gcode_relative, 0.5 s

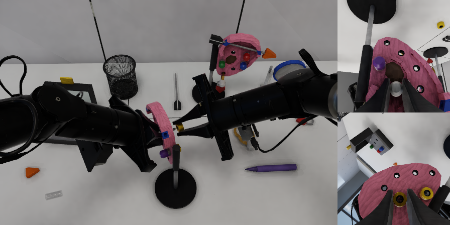R 329 -22 165, 12 83 -55, -69 -33 -64, 16. L 305 25 168, 30 -64 -71, 91 42 1, 15. Camera 2 0 623, 62 0 -78, -1 -100 -1

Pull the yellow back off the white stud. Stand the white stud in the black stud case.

T1 G91 G1 X-0.3 Y0.5 Z0.2 A0.0 B0.0 C0.0 S0.0
T2 G91 G1 X0.0 Y0.0 Z0.0 A0.0 B0.0 C0.0 S0.0
